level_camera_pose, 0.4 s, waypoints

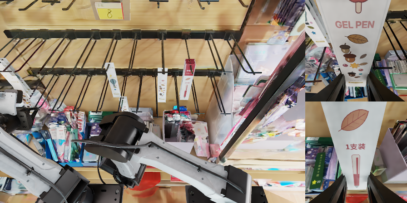R -96 750 338, 2 49 87, 100 -2 -1, 32. L -447 525 373, 2 51 86, 100 2 -3, 32. Camera 1051, -1 79 61, 100 1 0
R476687335502549587600498499032 L388631343502551586600502497032

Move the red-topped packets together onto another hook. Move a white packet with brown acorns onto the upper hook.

R487656336502548587600500498000 L428630342502554584600499498000
